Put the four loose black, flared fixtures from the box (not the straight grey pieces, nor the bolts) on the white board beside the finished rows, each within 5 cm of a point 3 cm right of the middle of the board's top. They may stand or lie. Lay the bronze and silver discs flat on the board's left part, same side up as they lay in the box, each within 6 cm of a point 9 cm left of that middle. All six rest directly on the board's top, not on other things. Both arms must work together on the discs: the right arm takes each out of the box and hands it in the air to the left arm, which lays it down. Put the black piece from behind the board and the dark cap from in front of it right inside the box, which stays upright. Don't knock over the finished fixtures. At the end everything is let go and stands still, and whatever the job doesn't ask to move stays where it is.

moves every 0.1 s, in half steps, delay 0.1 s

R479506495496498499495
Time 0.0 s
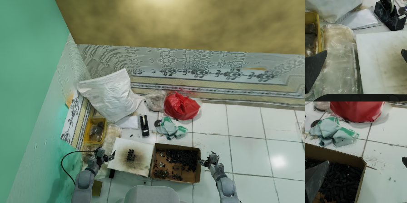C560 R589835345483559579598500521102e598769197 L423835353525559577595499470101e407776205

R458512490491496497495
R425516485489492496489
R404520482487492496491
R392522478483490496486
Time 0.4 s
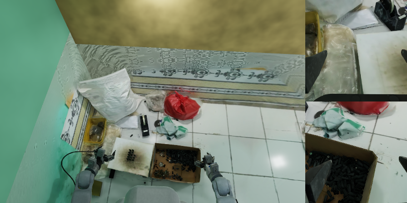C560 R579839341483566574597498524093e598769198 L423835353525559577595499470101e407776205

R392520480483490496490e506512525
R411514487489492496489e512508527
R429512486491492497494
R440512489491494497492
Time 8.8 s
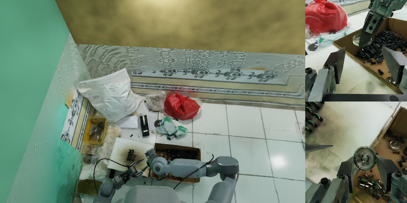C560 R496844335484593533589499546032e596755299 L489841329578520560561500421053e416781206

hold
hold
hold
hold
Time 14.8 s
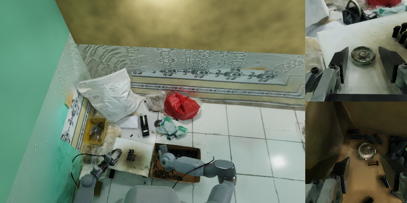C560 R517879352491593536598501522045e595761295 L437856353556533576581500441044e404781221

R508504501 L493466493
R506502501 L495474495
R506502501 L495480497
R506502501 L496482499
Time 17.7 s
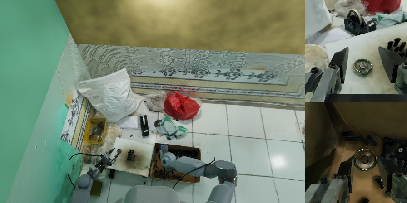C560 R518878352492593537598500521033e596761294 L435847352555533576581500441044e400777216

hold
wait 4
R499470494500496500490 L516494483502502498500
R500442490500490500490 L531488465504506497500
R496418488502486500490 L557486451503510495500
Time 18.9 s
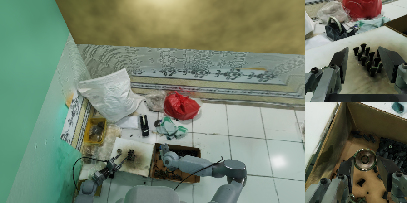C560 R516857347489593535595499532033e603753294 L452843339565528571574500433044e402774209

R422444453500484502490 L598488441505518493505
R406450451500482502490 L599488447505518493505
R405452449500482502490 L600490453505516493500
R441470468500488502490 L593494474505512493500
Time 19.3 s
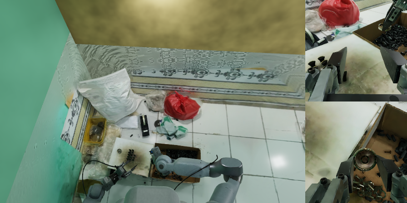C560 R498845336484593533590500544033e599753297 L474841327575522562564500423050e406775205

R478490489 L582500494503510495500
Re495480519 L567504518
Re495476521 L557508530
L534506521
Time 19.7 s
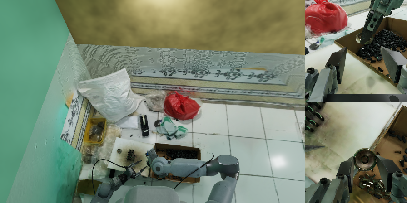C560 R496844335482593533589501546033e597753300 L486841328578520559561501420050e410778207

L513502508
hold
hold
hold
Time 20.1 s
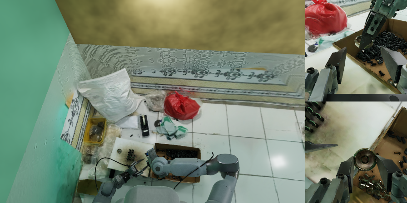C560 R496844335482593533589500546033e596751301 L489842329578519559560500420050e412780209

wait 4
L511502506
L524506513
L531506518
L529506520
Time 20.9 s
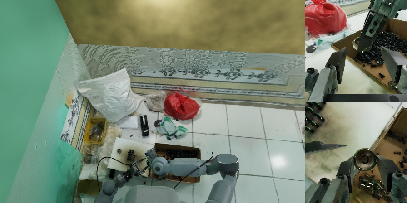C560 R495844335482593533589500546033e596751301 L492843331578520559560500420050e414782210

L523506519
L518504515
L511504508500500500496
L507502505
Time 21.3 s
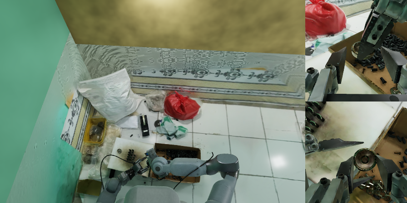C560 R495844335482593533589500546033e596751301 L497844334578519559560500420050e417784213

L502500502500500500460
L500498500500500500460e487496506
L500500500500500500464e485496506
L500498500500500500468
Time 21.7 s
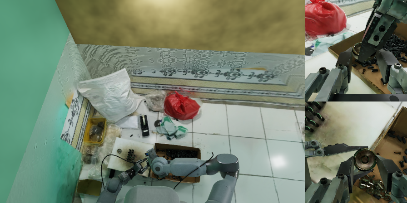C560 R495844335482593533589500546033e596751301 L497844335578520560561500421032e416785214

L500498500500500500468
L500498500500500500468
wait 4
R500500500500500500514
R500500500500500500513
R500500500500500500511
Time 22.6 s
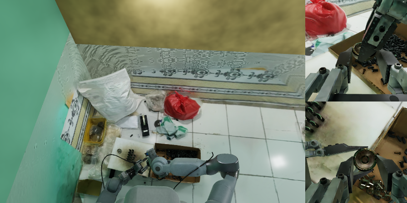C560 R495844335482593533589500546038e596751302 L497844335578520560561500421032e415784214

hold
R505476491e507478509 L500506498
R509452482e516470510 L500510498
R524466484500502500500 L474512502498498500490
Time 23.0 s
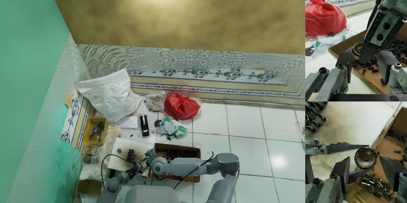C560 R496839333483593533589500546045e598749302 L497844335578520560561500421032e415784214

R532496483498506500500 L451508507498494502490
R548512481496508499496 L421508510497490505490
R555516476495510497500 L408506510495488505490
R565518472493512497493 L395506512495486507490
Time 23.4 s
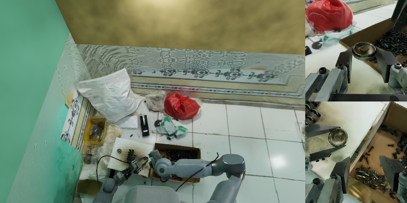C560 R504839331485593532591501541042e604747298 L484846336574522564565499424032e411782213

R568520468493512497495 L387506513497486505490
R572520469494512499493 L382508512495486505490
R570520467494512499495 L380510512495484507490
R572520467493512497493 L382510512495484507490
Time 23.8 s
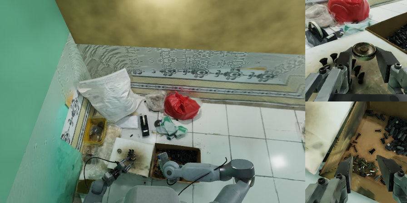C560 R518843325489595530594501533034e612745291 L461846339566527570573499432032e405777210

R568522466493512497495 L382510512495484507490
R564528470494514499494e535500450 L396522509495486505490
R559532473492512499500e531504451 L412534507495488505490
R551542476491512497495 L442544505497492505490
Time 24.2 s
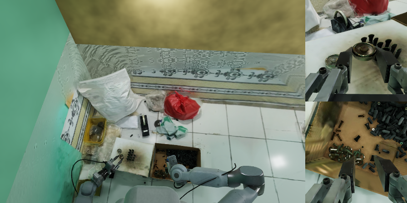C560 R530848320492596526597502525027e619744283 L441850341558531575579499439032e401775210

R546548483493514497500 L464546505498494502490
R532562487496512499500 L486544502
R525572490495512497500 L498540498
R513576492493510497500 L500522500498500500514
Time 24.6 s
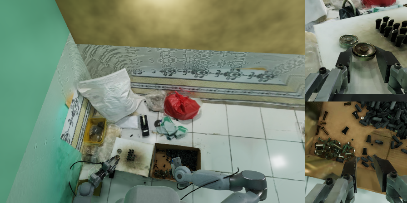C560 R536857318494597525598501517025e620746279 L436857341556532577581500441032e402776213

R507576495494510499500 L500508500498500500513
R510574497495508497500e478542491 L500502500500500500511
R509570495495506497500e478542489
R505560495496506499500 L500494498
